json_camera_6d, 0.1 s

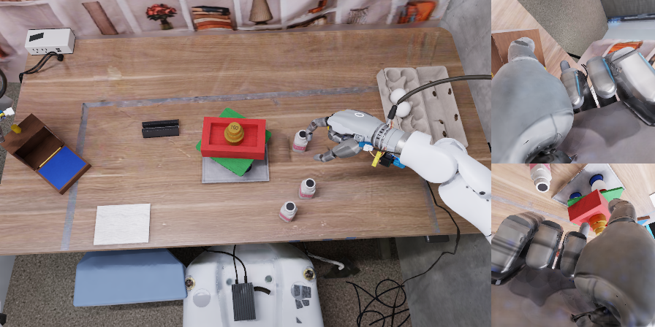R 167 -38 901, -48 45 76, 27 89 -36, 40, tips -53 -139 232, -49 -188 233, -19 -137 131, 1 -142 128, 18 -151 119. L -645 -90 971, -64 43 64, -24 -90 36, 47, tips -83 136 223, -83 194 223, -42 139 132, -21 145 131, -2 149 119. Camera 1036, 0 -37 -93
{"right": {"position": [0.167, -0.038, 0.901], "rotation": [0.837, -0.030, 0.547, 0.267, 0.894, -0.359], "gripper": 0.040, "thumb": [-0.053, -0.139, 0.232], "index": [-0.049, -0.188, 0.233], "middle": [-0.019, -0.137, 0.131], "ring": [0.001, -0.142, 0.128], "little": [0.018, -0.151, 0.119]}, "left": {"position": [-0.645, -0.090, 0.971], "rotation": [-0.728, -0.084, -0.680, -0.236, -0.901, 0.365], "gripper": 0.047, "thumb": [-0.083, 0.136, 0.223], "index": [-0.083, 0.194, 0.223], "middle": [-0.042, 0.139, 0.132], "ring": [-0.021, 0.145, 0.131], "little": [-0.002, 0.149, 0.119]}}

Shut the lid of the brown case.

{"right": {"position": [0.167, -0.038, 0.900], "rotation": [0.837, -0.030, 0.547, 0.267, 0.895, -0.358], "gripper": 0.042, "thumb": [-0.053, -0.139, 0.232], "index": [-0.049, -0.187, 0.233], "middle": [-0.019, -0.137, 0.131], "ring": [0.001, -0.142, 0.128], "little": [0.018, -0.151, 0.119]}, "left": {"position": [-0.644, -0.090, 0.973], "rotation": [-0.728, -0.084, -0.680, -0.237, -0.900, 0.366], "gripper": 0.050, "thumb": [-0.083, 0.136, 0.223], "index": [-0.083, 0.194, 0.223], "middle": [-0.042, 0.139, 0.132], "ring": [-0.021, 0.145, 0.131], "little": [-0.002, 0.149, 0.119]}}
